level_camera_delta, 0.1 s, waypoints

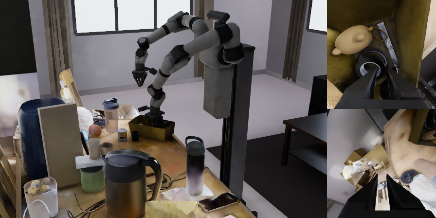R -141 633 2169, 0 100 -1, -36 -1 -93, 21. L -53 808 1906, -5 100 7, 63 -2 78, 24. Camera 845, 0 34 94, 100 0 0

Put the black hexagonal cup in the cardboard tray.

R500500499500500500499 L499499502501500501501
